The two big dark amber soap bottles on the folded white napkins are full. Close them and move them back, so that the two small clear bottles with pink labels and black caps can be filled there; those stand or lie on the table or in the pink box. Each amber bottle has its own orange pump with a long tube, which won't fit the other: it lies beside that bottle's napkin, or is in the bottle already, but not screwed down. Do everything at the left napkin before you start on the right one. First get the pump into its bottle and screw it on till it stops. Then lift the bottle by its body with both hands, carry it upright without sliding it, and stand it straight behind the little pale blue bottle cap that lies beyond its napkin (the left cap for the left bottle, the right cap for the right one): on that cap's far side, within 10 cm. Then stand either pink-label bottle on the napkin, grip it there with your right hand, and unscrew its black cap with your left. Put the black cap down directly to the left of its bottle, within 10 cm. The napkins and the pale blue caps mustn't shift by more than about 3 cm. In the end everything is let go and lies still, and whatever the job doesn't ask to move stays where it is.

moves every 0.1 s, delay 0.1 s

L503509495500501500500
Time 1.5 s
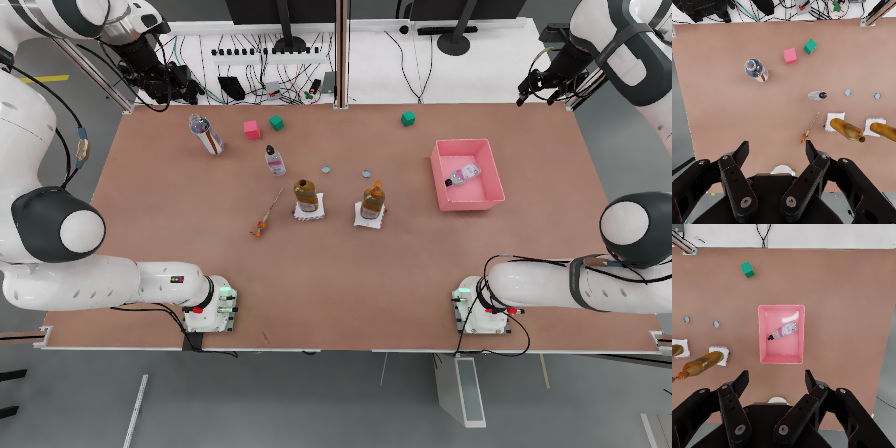C569 R642647401498600498600502503089e633592284 L375638402497600501600503497088e370592286

L506518491500502500500
L511529485500503500500
L514536478501505500500
L516539471502506499500
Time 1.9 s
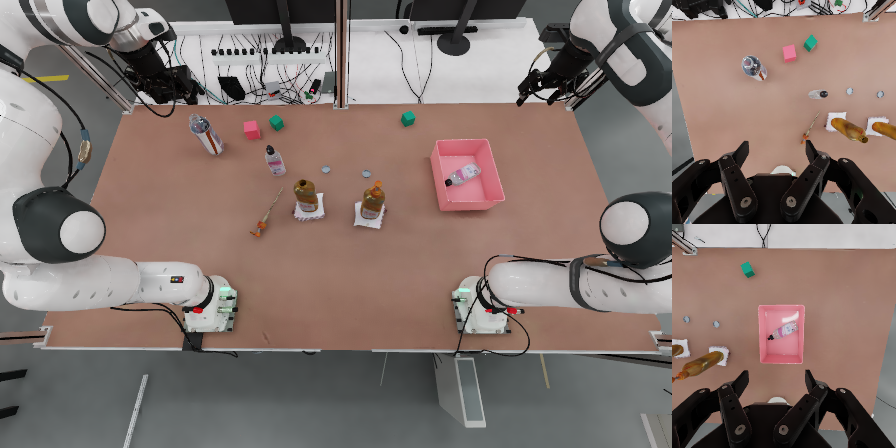C569 R642647401498600498600502503089e633592284 L377645402497600499600503495088e370592285

L512527473502505499500
L511526471503505499500
L512527471503505498500
L515533470503506498500
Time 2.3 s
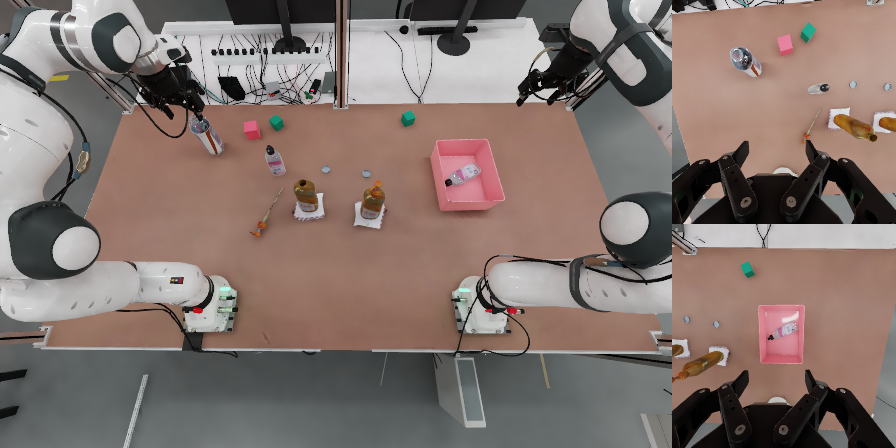C569 R642647401498600498600502503089e633592284 L380655396497600499600503491088e370592279

L512525475502505498500
L512527474502505498500
L513528474502505498500
L515533472503506498500
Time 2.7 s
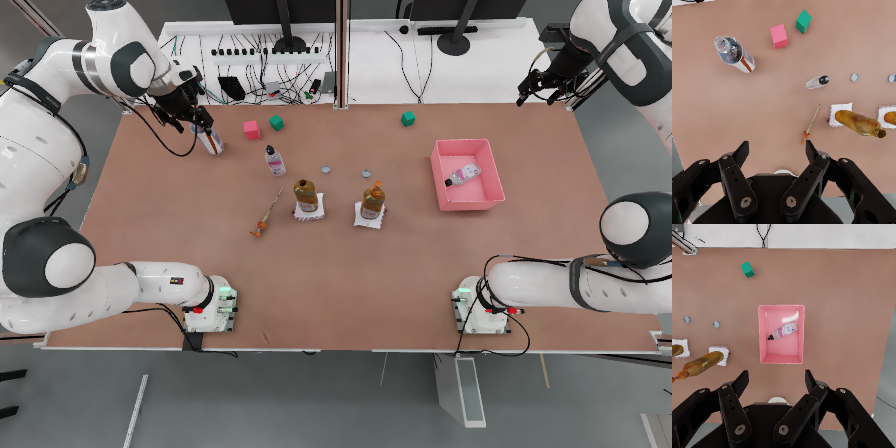C569 R642647401498600498600502503089e633592284 L383665391497600499599503488088e370592273

L512524476503505498500
L513526475503505498500
L513527474503506498500
L515532472503506498500
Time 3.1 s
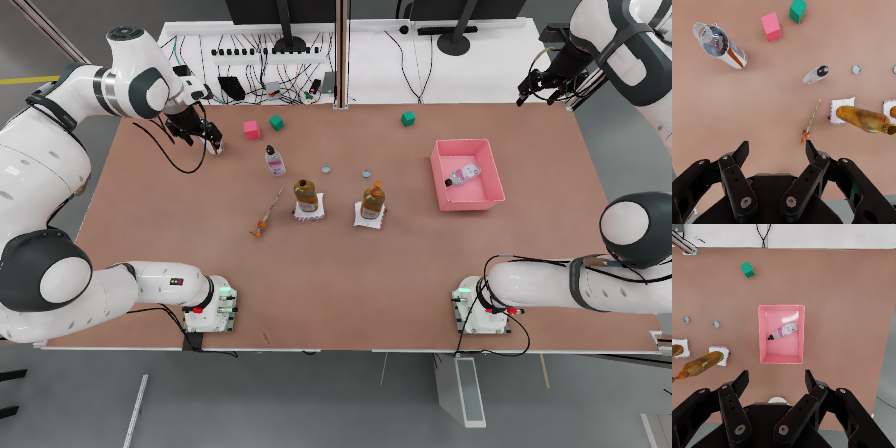C569 R642647401498600498600502503089e633592284 L387675386497600500599503484088e370592269

L512524476502505498500
L512525475502505498500
L513526475503506498500
L515531474503506498500
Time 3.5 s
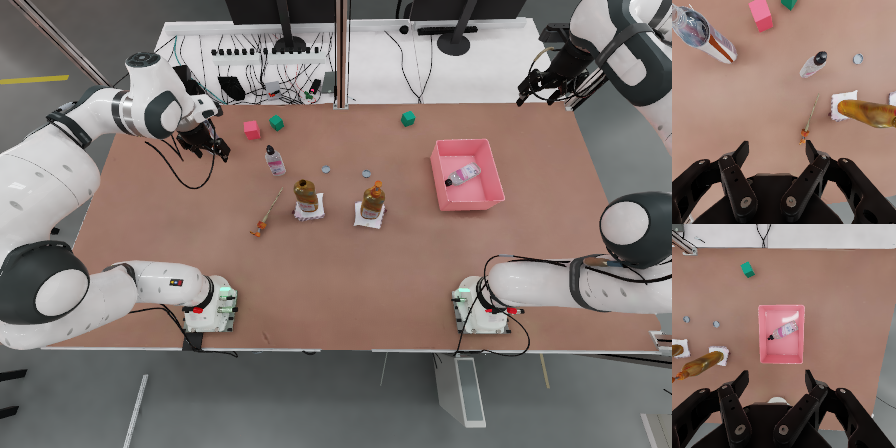C569 R642647401498600498600502503089e633592284 L390685381498600500598502480088e370593265

L512522478503505498500
L512524476502505498476
L512525476503505498476
L514530474503506498477
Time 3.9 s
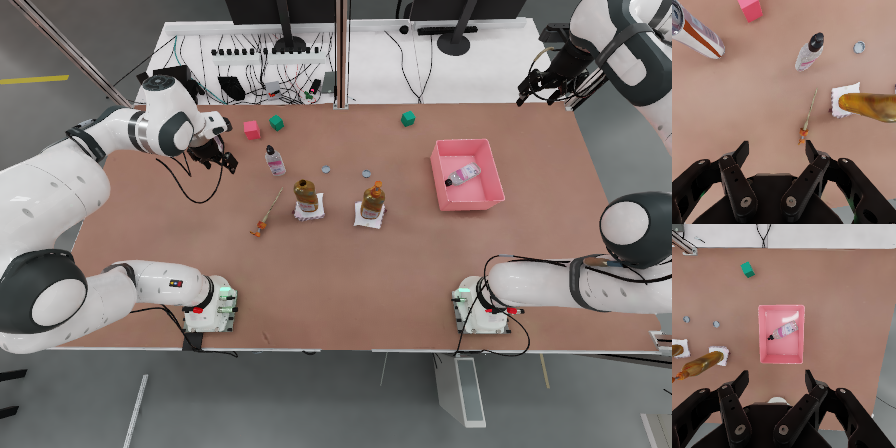C569 R642647401498600498600502503089e633592284 L394694375498600500597502476073e370593263

L511522478503505498492
L511523477503505498500
L512525477503505498500
L514530475503506498500
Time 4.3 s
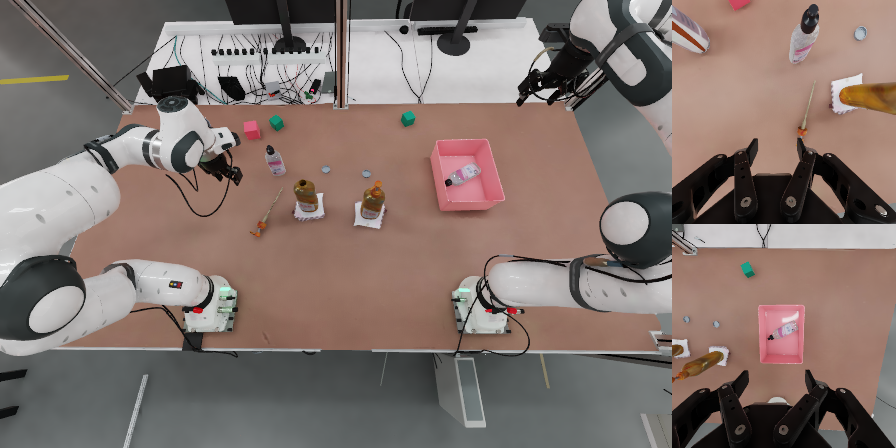C569 R642647401498600498600502503089e633592284 L397704370498600501596502473065e370593262

L511521479502505498500
L511523478502505498500
L512525479502505498500
L514530477503506498500
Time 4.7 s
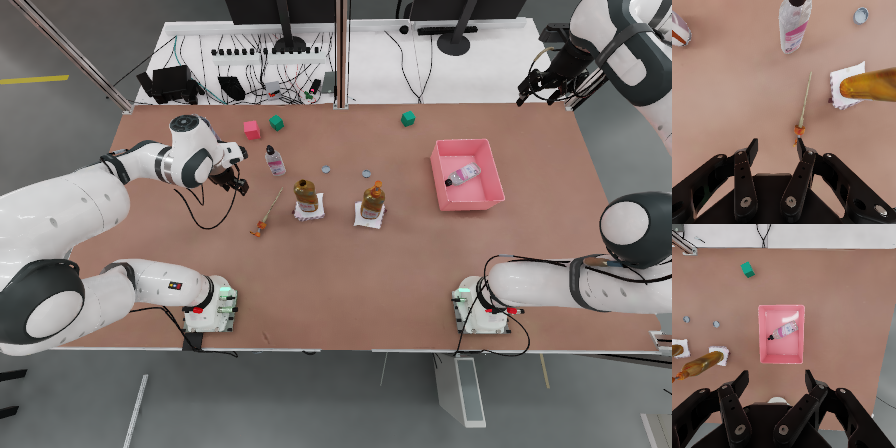C569 R642647401498600498600502503089e633592284 L400713365499600501595502469065e370593262

L511523481502505498500
L512526481502505498500
L513529481501505498500
L515535479501505498500
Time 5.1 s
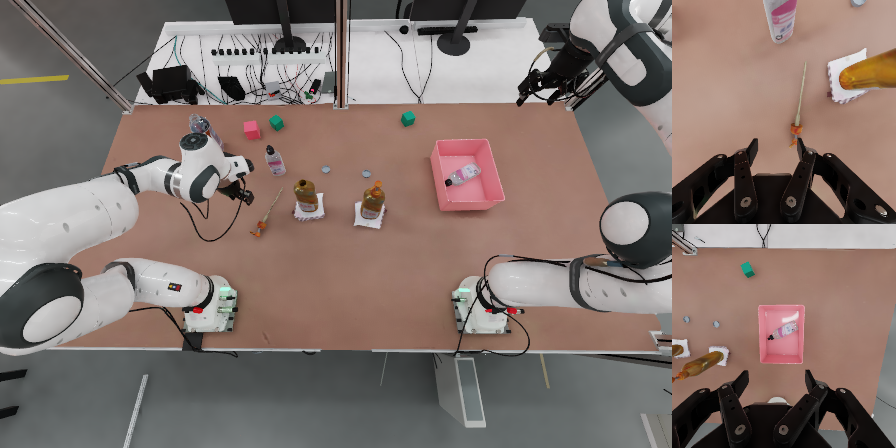C569 R642647401498600498600502503089e633592284 L403722359499600503594502465065e370593262

L513528484500504498500
L513529484500504498500
L513527486500504498500
L513527486500504498500
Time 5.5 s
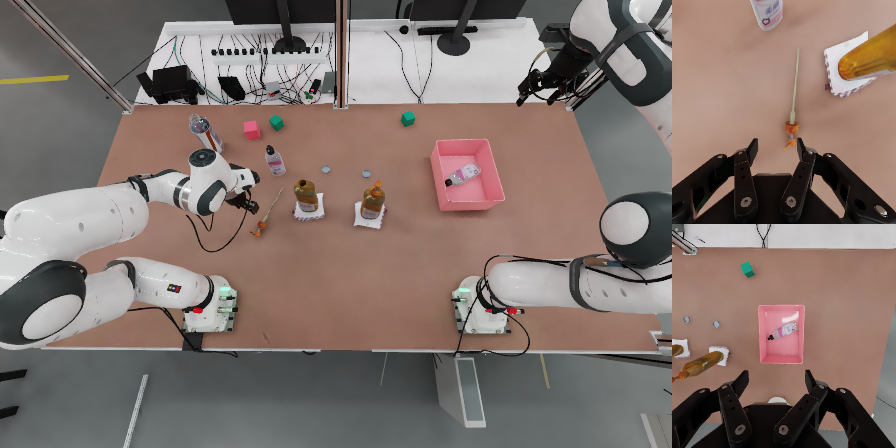C569 R642647401498600498600502503089e633592284 L406730354500600503592501462065e371593265

L512526486500504499500
L511522488500503499500
L509515492
L508512494
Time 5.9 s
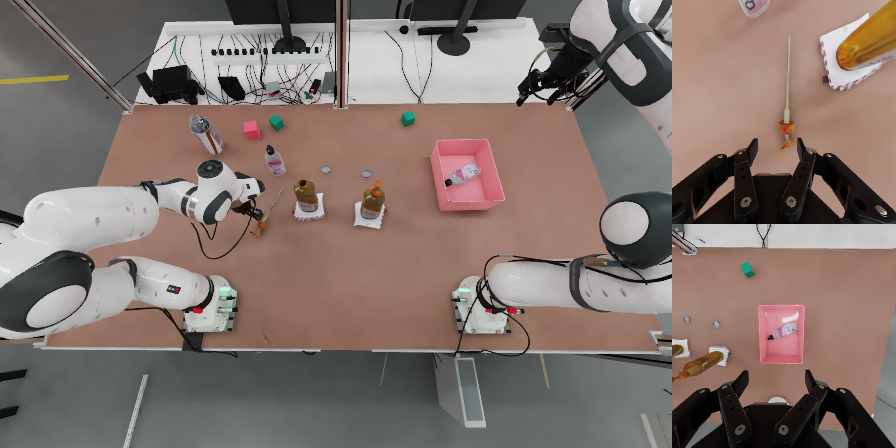C569 R642647401498600498600502503089e633592284 L408737351500600503591501458065e372592270

L507510494500501498500
L507510494
L507510493
L506510493
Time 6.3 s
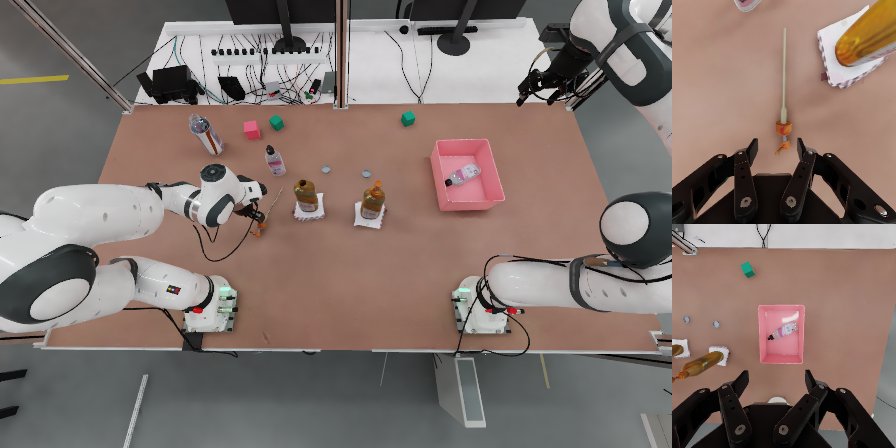C569 R642647401498600498600502503089e633592284 L409740349501600503590501457065e373592272

L506510494500501499500
L506508494
L505506496
L505504497
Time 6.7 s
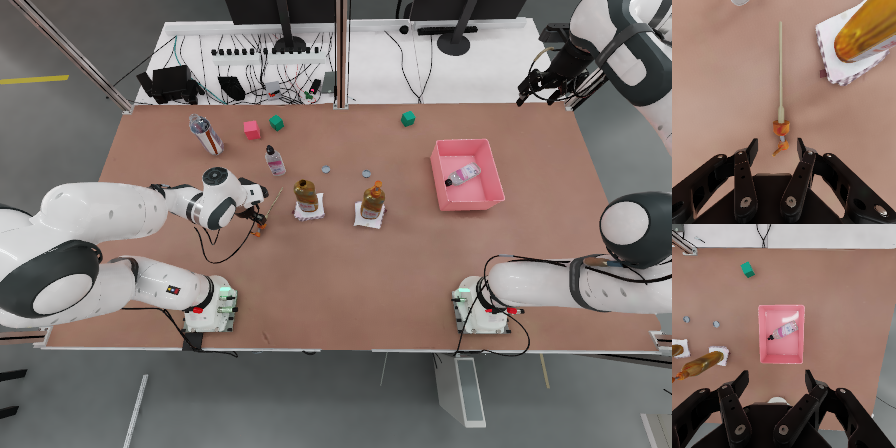C569 R642647401498600498600502503089e633592284 L410742348501600503590500456065e374592274

L504502498
L504501498
L504501498
L504501498
L503501498
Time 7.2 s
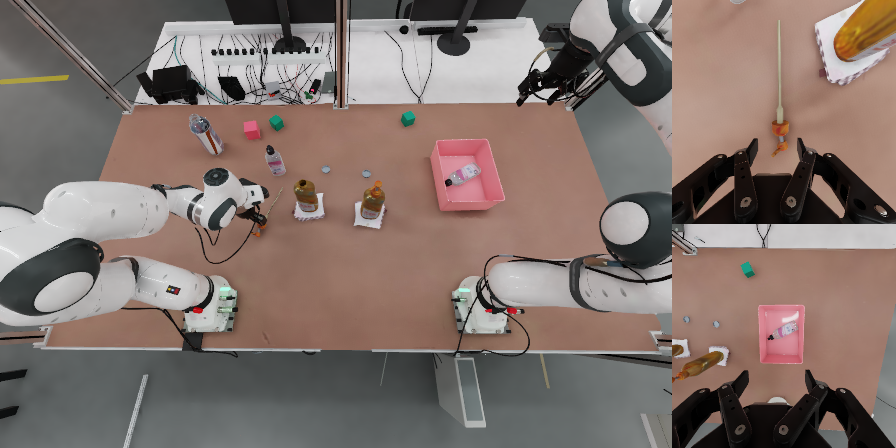C569 R642647401498600498600502503089e633592284 L411742348501600503590500456065e374592275

L501501498
hold
hold
hold
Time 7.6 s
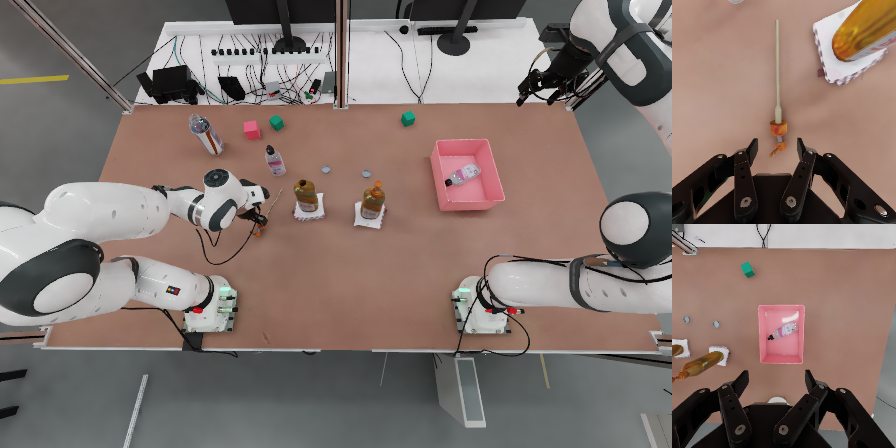C569 R642647401498600498600502503089e633592284 L411743348502600503590500457065e374592275

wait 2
L500507502502500499500
L501515503504500498500
L501526503505500498500
L500532501503500498500
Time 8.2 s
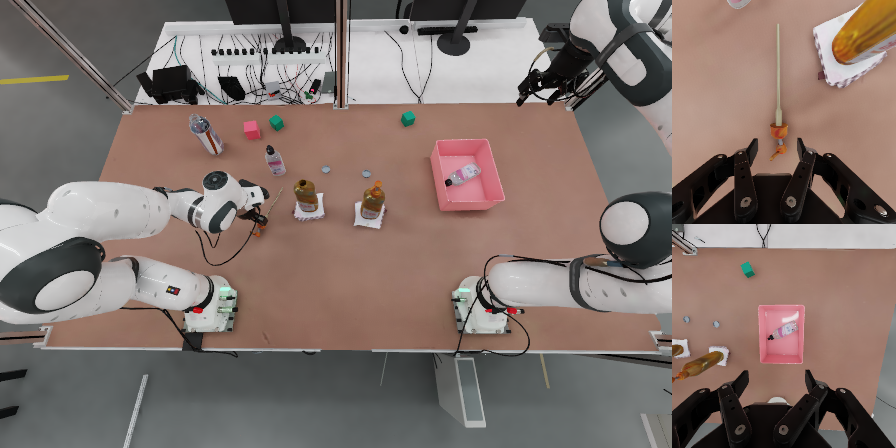C569 R642647401498600498600502503089e633592284 L411746349504600508590500456065e376592280

L500533500502499499500
L499525502
L499521503
L499517504
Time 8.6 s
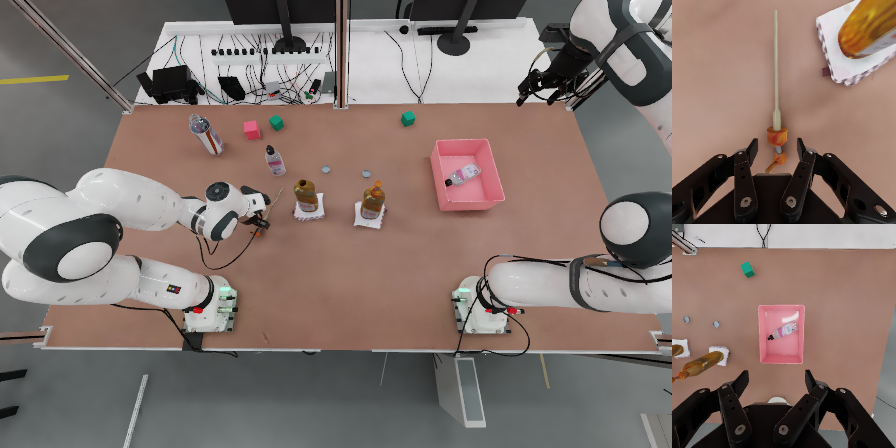C569 R642647401498600498600502503089e633592284 L411753348505599509590500457065e378593289

L500514505
L500512505
L500510506
L498510506
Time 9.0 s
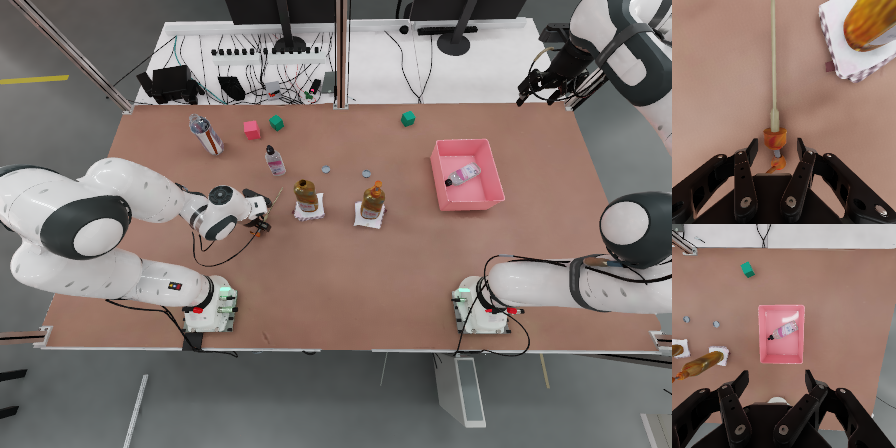C569 R642647401498600498600502503089e633592284 L412757347505599509590500457065e378595296

L499510506
L500509505
L501508504
L501506504
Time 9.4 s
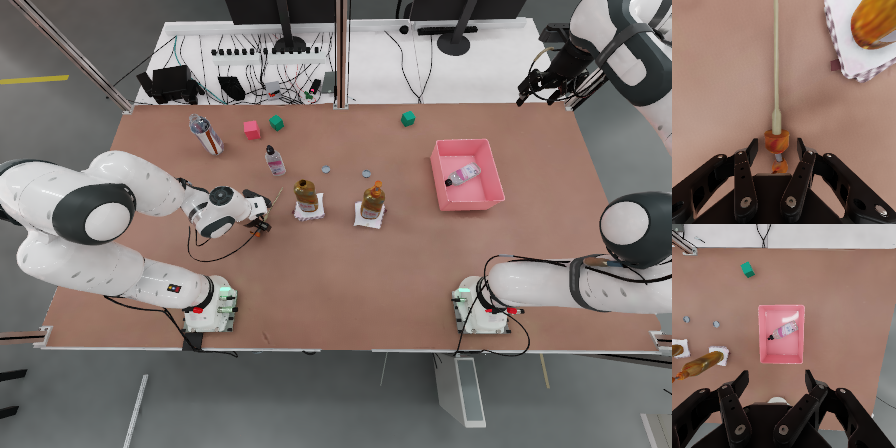C569 R642647401498600498600502503089e633592284 L411759348505599509590499457065e378596300

L500504504
L499502505
L499501505
L499501505
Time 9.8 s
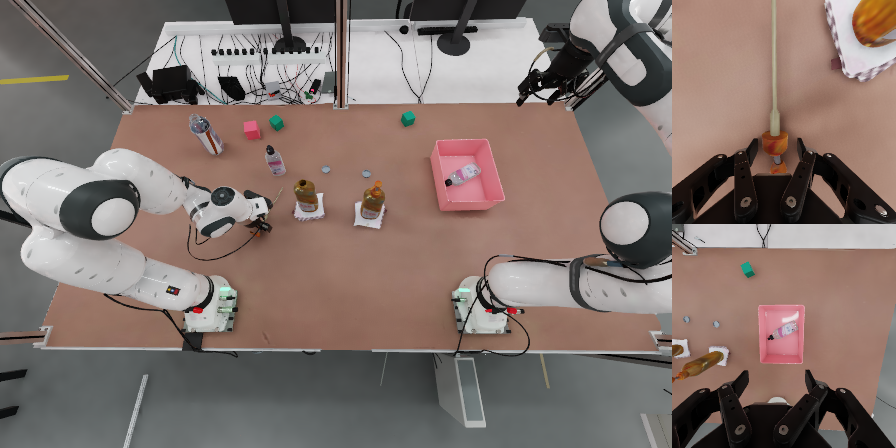C569 R642647401498600498600502503089e633592284 L412760348505599509590499457065e378597302

L498501505
L499501504
L499501502
hold
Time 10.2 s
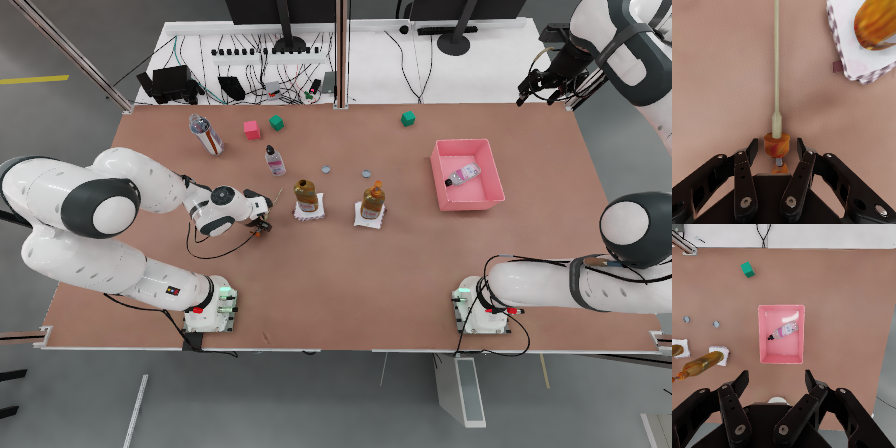C569 R642647401498600498600502503089e633592284 L411760349505599509591500457065e378597303

L500501500500500501460
L499500500500500501460
L499500500500500500460
L499499500500500500460
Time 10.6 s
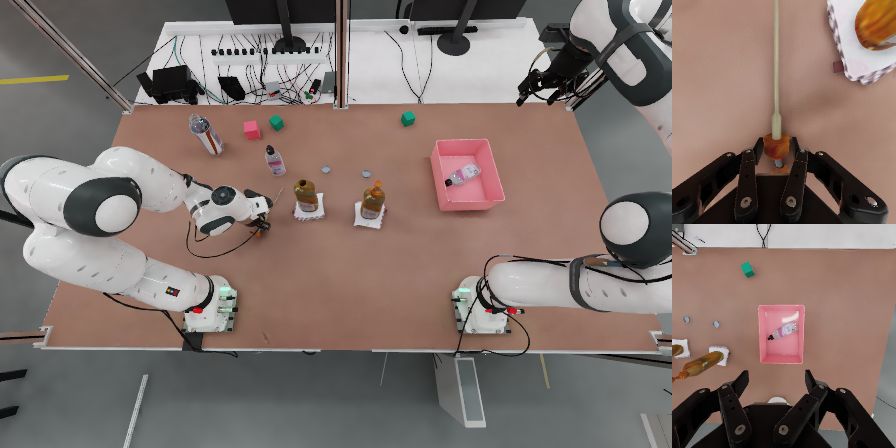C569 R642647401498600498600502503089e633592284 L412760349505599509590500457038e379597303

L499499499500500500462
L499499499500500500462
L499499499500500500462
hold
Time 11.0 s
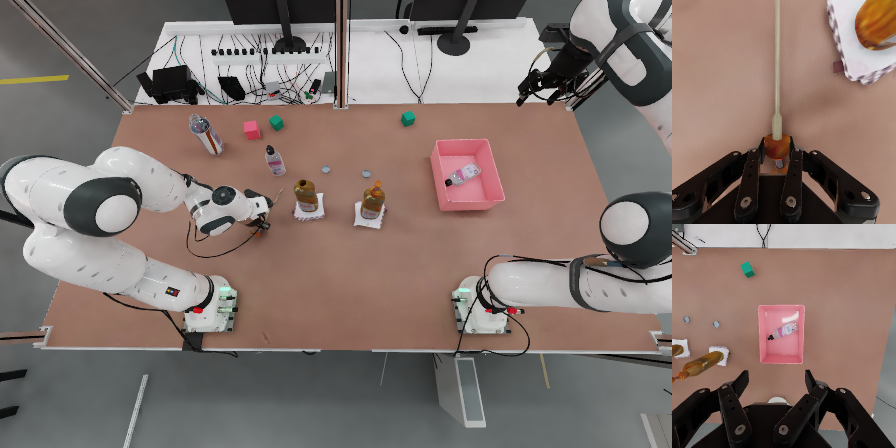C569 R642647401498600498600502503089e633592284 L412760349504599509590500457038e379597303

hold
hold
hold
hold
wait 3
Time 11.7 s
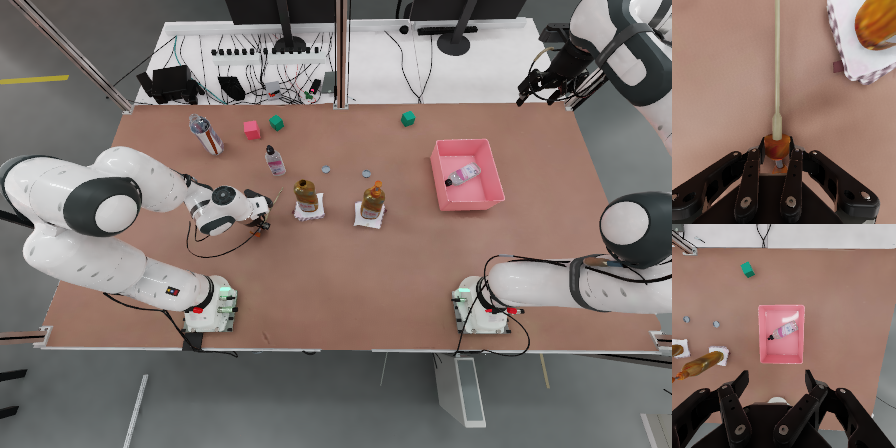C569 R642647401498600498600502503089e633592284 L411760349505599509591500458038e378597303

hold
hold
hold
hold
hold
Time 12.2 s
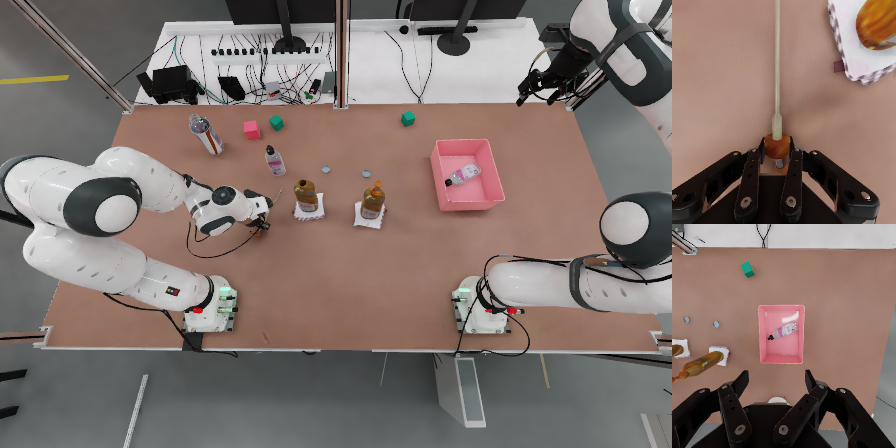C569 R642647401498600498600502503089e633592284 L411760349505599509591500458037e379597303

hold
R493502498500496500500 L499488500
R486503496500492500500 L499478500
R472506492500484500500 L502469499500497501490
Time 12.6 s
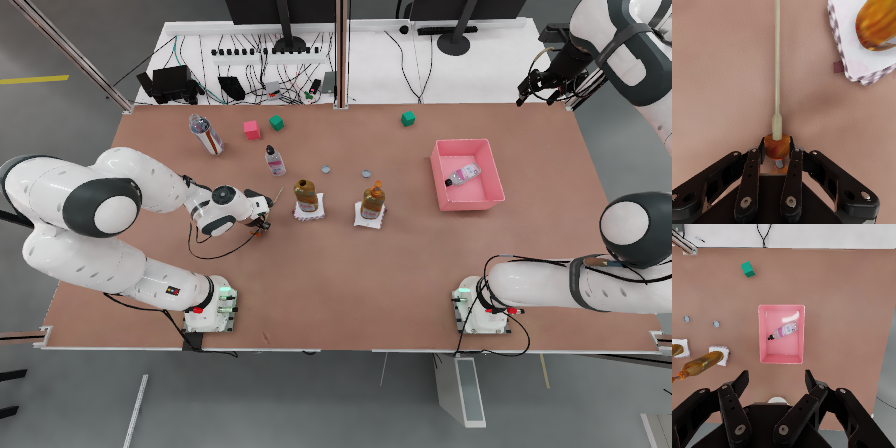C569 R641647401498600498600502505089e633592284 L412760349505600508591499458037e379596300

R461508489501478500500 L504461498501494501490e496485434
R468506489501482500500 L505465499502495501490
R466506486502481500500 L513480499502490501490
R465505483502479500500 L518496498501484501490
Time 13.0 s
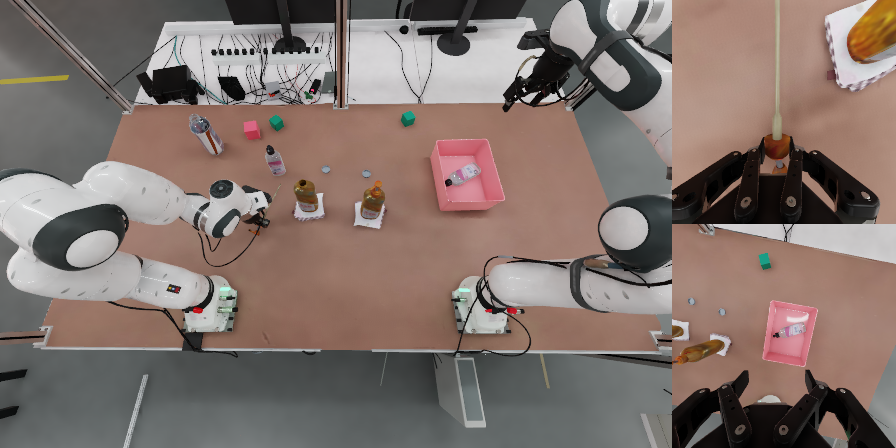C569 R630650399499600496597502524089e632592283 L413752349504600508593500463037e379594290

R473503485502483500500 L517505498500485500490
R469504484502481500500 L520513499498482500490
R466505483502479501500 L524519501497479500490
R473504486502483501500 L523519503497482499490
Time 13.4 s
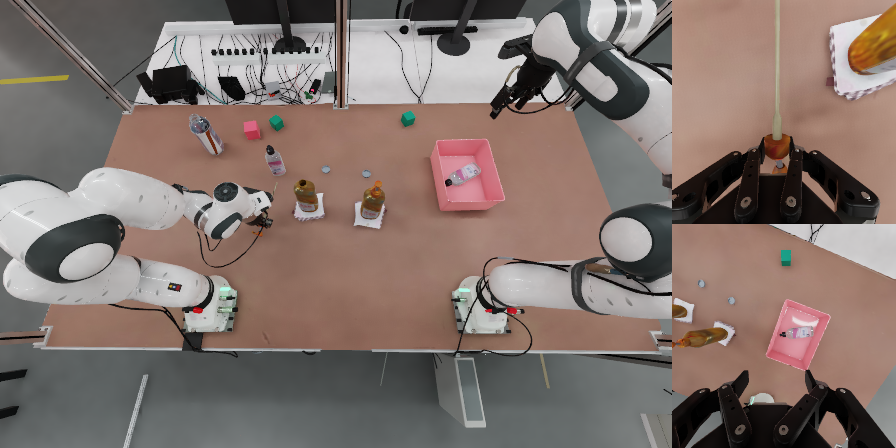C569 R621652396500600496591502542089e631592281 L415752347500600510598502480037e379593289

R469505485502481501500 L528517505495481498490
R465506484502478501500 L529515507494479498490
R472504486502482501500 L525511507495483499490
R467505485502481501500 L525504507494482499490
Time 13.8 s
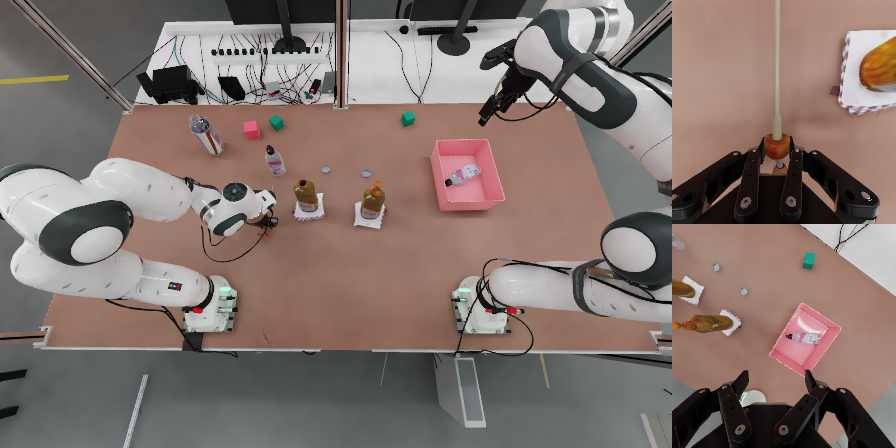C569 R611654394501600497581501559089e630592279 L420755347499600506600501497037e380595294

R464505484502479502500 L526498507493480499490
R472504486502483502500 L523497505494484499490
R468505485501481502500 L522488508493483498490
R464505484501479502500 L519481510491481497490
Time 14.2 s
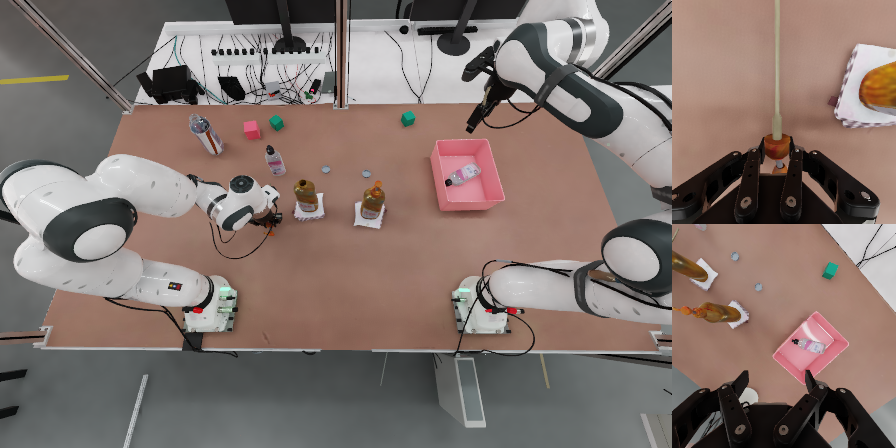C569 R602656391502600497568501573089e629592277 L424754348499600500599501513037e381595295

R471503486501483502500 L515482510493485498490
R468504485502482502500 L512471514492486497490
R466505485502480502500 L509461515491485497490
R472504487501483502500 L508463514492488497490
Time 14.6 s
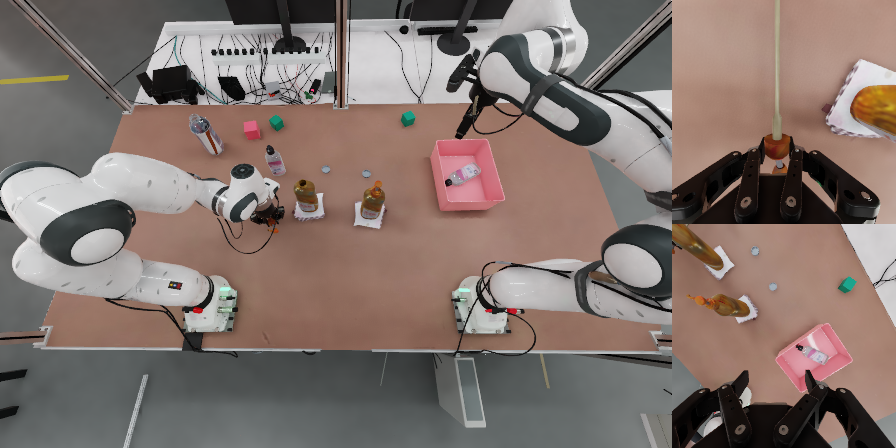C569 R591659388502600497551501586089e628592277 L427747349504599488595500532037e380594292

R471504486501483502500 L506457516493489497490
R471503487501483503500 L504454516492489496490
R470504487501482503500 L503451516491488495490
R469505487501482502500 L501448519491488494490
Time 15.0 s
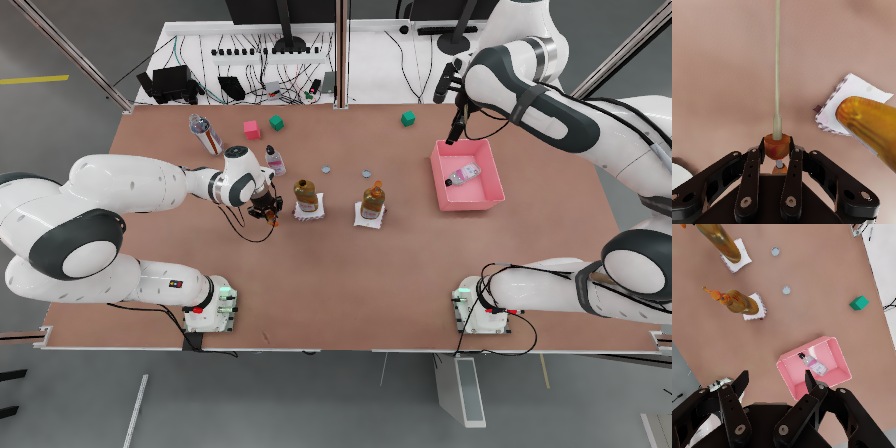C569 R583660385502600498537501593089e628592277 L428736351508598480591501541037e379593287

R468505487501482502500 L501447520491488494490
R467505488500482502500 L501447519490488494490
R476504491500486502500 L501460516493491495490
R475505493500486502500 L501460516493491495490
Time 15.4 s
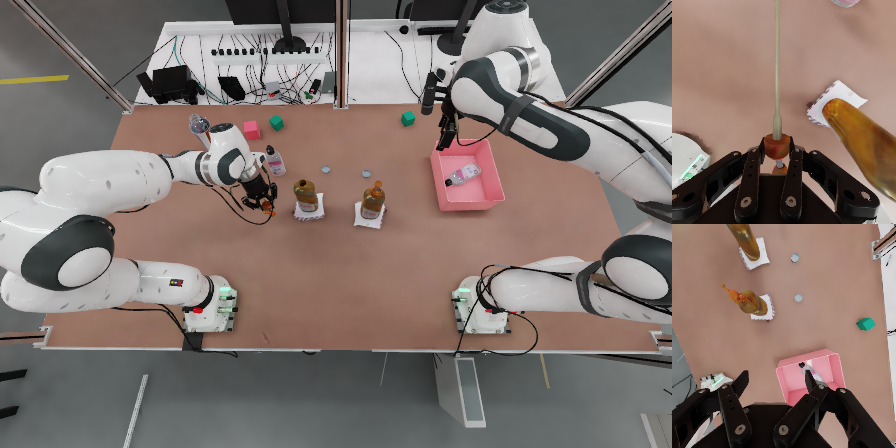C569 R574662382503600499521501598089e627592276 L427722355516595472586500551037e377592282

R474506494500485502500 L501459515492489495490
R469507493500483502500 L501453516491488494490
R474506494499487502500 L500461516493489496490
R473507494499486502500 L499459517493488496490
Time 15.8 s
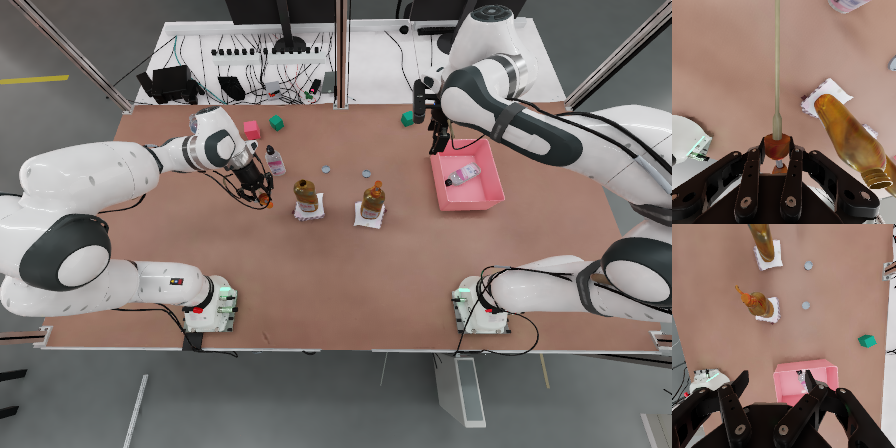C569 R568663379503600500506500600089e626592277 L428711358525591466582499557037e376592281

R472506495499485502500 L499458516492487496490
R468506495499483502500 L499453517491486495490
R473504496499487502500 L498462516492488497490
R472504496499486502500 L498460517492487496490
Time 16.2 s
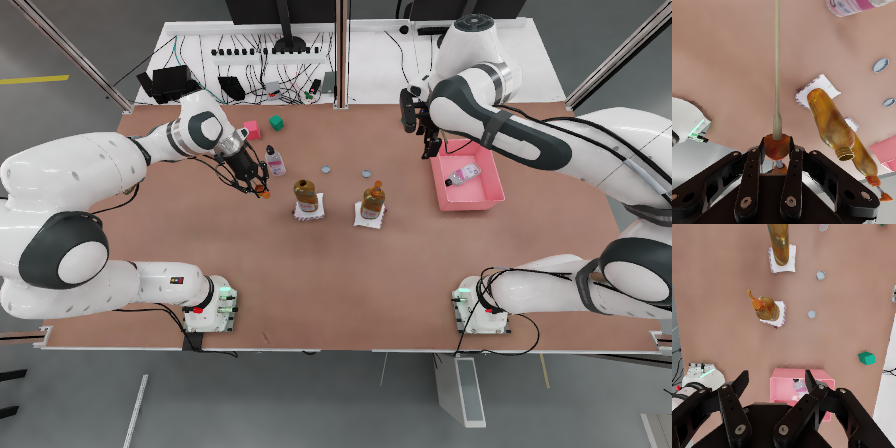C569 R561666377502600500492501600089e625592278 L428699360534586462577498564037e374592281

R470503496499485502500 L499458517491486495490
R466504496499483502500 L499453518490485494490
R472502497500487502500 L497464516493488497490
R470503497500485502476 L498463516492487496490
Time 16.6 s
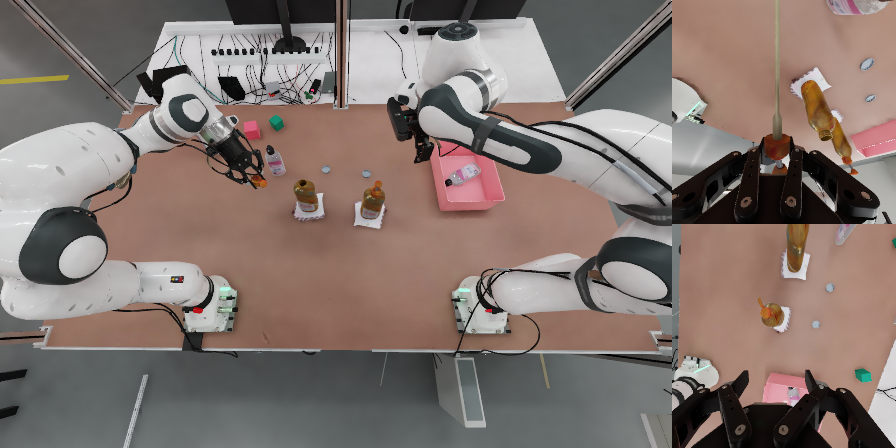C569 R553668375502600500478501598089e624593280 L428687363544580460570497571037e373592281

R468503496499483502476 L501460516490486494490
R467503496499483501477 L502460515490486494490
R461505495499480501494 L503457517489485492490
R457506495500478501500 L506456517488485490490
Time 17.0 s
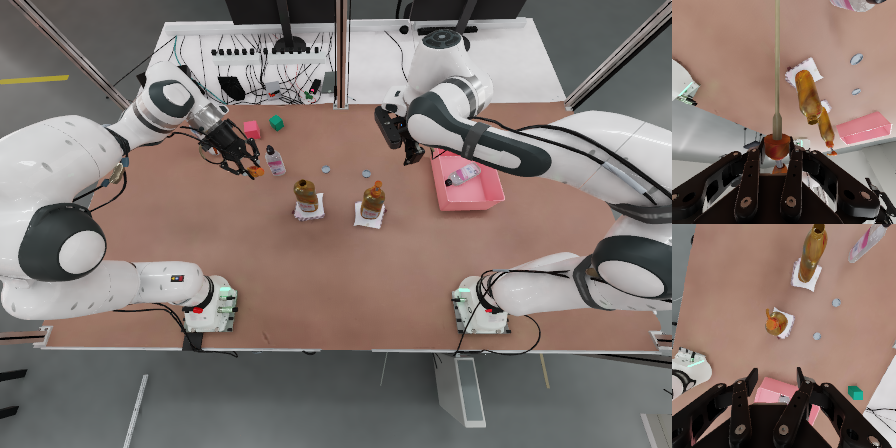C569 R544669372501600499460501591065e621593282 L431674366558571459561496579037e372592281

R464505497500481501500 L505464515489487492490
R462506497500480500500 L509466514488487491490
R460506497501478500500 L514466514487486489490
R468504500501482500500 L511475512489488492490
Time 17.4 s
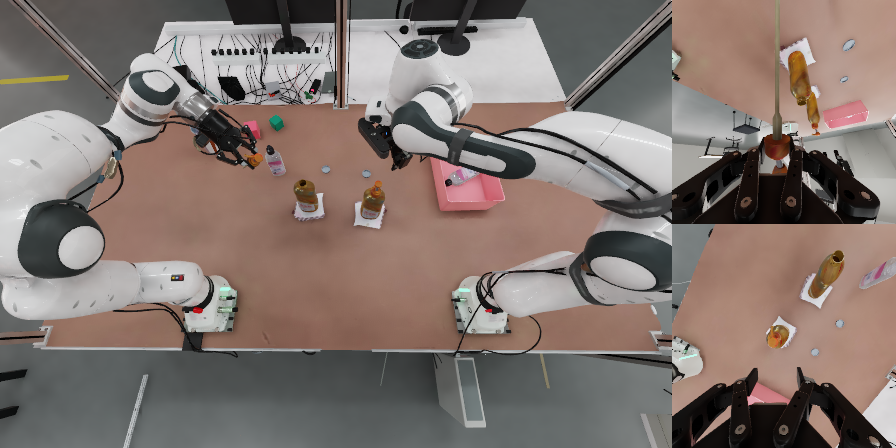C569 R534672369500600499444501583065e619594286 L435664367569560460553495585037e371592281

R464505498501480500500 L514477512488489491490
R461505497501478500500 L519476511487488488490
R469503500501482500500 L515483509488490491490
R464505498501481499500 L520487507487490489490
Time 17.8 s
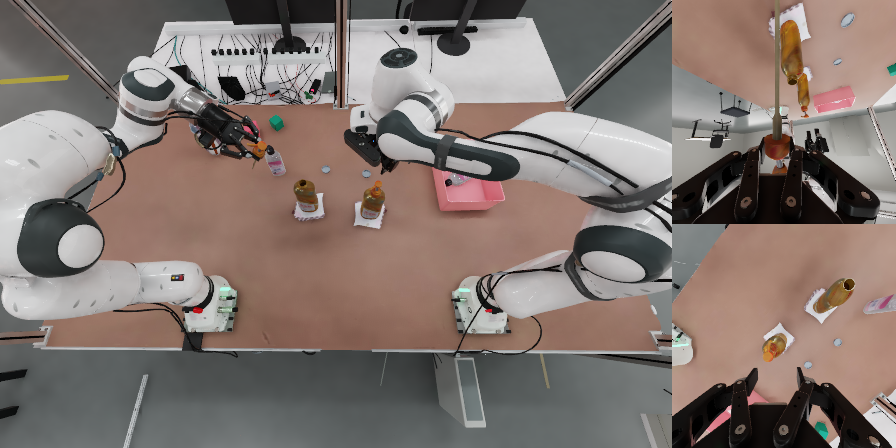C569 R525674366500600499429501571065e615595290 L442655369580546462545494589037e371592281

R460506498501478499500 L526488506486490487490
R467504499501482500500 L521492505488492490490
R470504500500484500500 L526493503488492489490
R476502502501487500500 L529493504488492487490
